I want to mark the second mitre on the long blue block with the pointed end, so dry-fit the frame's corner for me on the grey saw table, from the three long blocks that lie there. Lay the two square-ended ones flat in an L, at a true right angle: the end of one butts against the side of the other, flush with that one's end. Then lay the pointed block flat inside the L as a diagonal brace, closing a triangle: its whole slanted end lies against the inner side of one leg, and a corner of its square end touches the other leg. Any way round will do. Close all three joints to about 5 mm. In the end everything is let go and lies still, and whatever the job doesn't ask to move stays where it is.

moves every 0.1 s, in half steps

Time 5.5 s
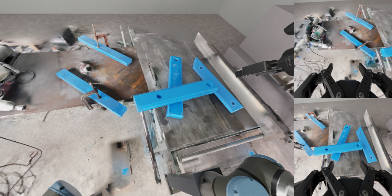C557 R596570325490587549598501518087 L383572288491587548598501518087

L516504504501500498500
L529506510503498495500
L564514520506496490500
L586518526509494484500
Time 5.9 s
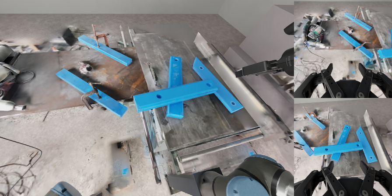C557 R596570325490587549598501518087 L390574291494587549598496519087

L620526536512494479500
L634528539514492476500
L646532543513492473500
L646532543513490473500
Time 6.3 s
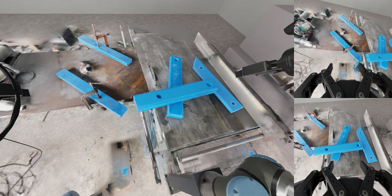C557 R596570325490587549598501518087 L414579298504583556595480523087

L646532543512492475500
L646532543514492476500
L646534543515492474500
L644534542513490473500
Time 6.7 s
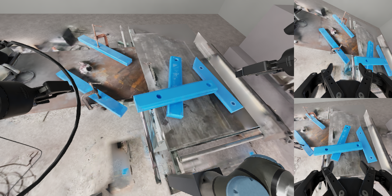C557 R596570325490587549598501518087 L440585306514576564589462525087

L643542539514490471500
L641548539515490469500
L638562537517488466500
L633570534519488462500
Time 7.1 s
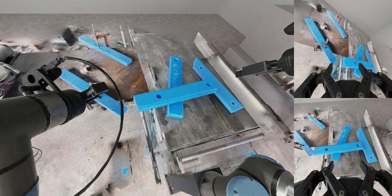C557 R596570325490587549598501518087 L465594313523565572578443526087

L620586527521486459500
L609594523522486457500
L589608513524484454500
L576618508525484452500
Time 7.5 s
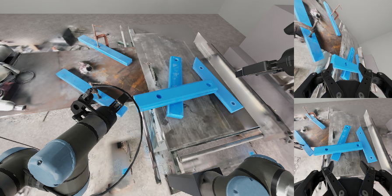C557 R596570325490587549598501518087 L484610317531546583557421522087

L559624501525484452500
L539588499514488467500
L534592496515488465500
L531594502518488464500
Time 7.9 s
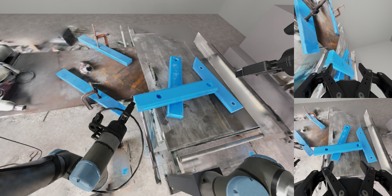C557 R596570325490587549598501518087 L492628317533527590534407516087

L538628506523486455500
L528612511521488463500
L523604513516488468500
L514588515513490473500
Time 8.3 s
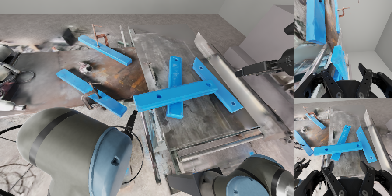C557 R596570325490587549598501518087 L497648319529509595511401506087

L512580516511492476500
L507558513510494483500
L504544509506496490500
L502520504503498495500
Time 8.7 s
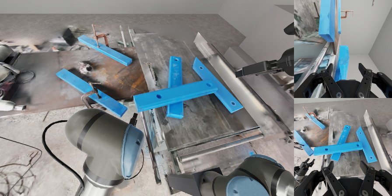C557 R596570325490587549598501518087 L498658321526501596501400500087

L501510503
hold
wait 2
L504500509
L506500517
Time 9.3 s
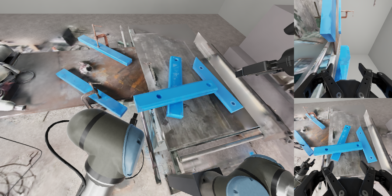C557 R596570325490587549598501518087 L498658321526500596500400500087

L512500532
L516498541
L519498548
L519498548
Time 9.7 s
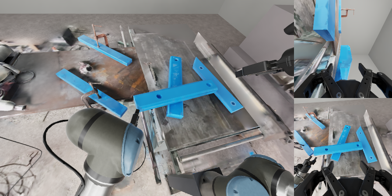C557 R596570325490587549598501518087 L501659328526500596500400500087

L517498544
L516496541
L512496532
L510496524
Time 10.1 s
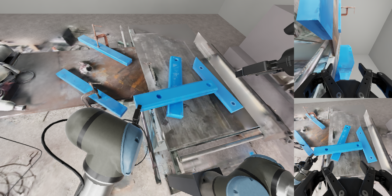C557 R596570325490587549598501518087 L503659335526500596500400500087

L505496512500502500460
L502496505500502500460
L499498502500500500460
L500498500500500500460
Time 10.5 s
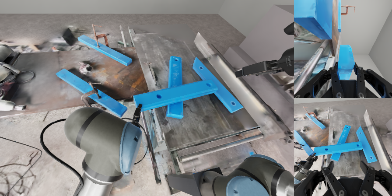C557 R596570325490587549598501518087 L504659337527500596500400500052

L500498500500500500460
L502500501500500500460
L502500501500500500460
L502500501500500500460
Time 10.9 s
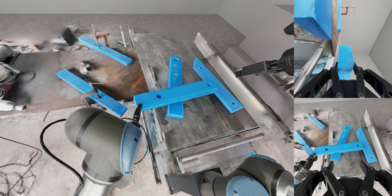C557 R596570325490587549598501518087 L504658337527500596500400500050

hold
hold
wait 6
R499508513498496499460 L501500498
R501516526498492496460 L501498498
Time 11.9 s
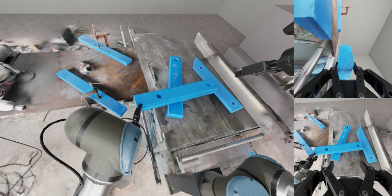C557 R596570325490587549598501518087 L504658337527500596500400500050

R502534558494482494460 L501494498
R501544576493476492460 L502490501498500503490
R502562607490468490460 L502484501
R502570618489464487460 L502480501499500506490
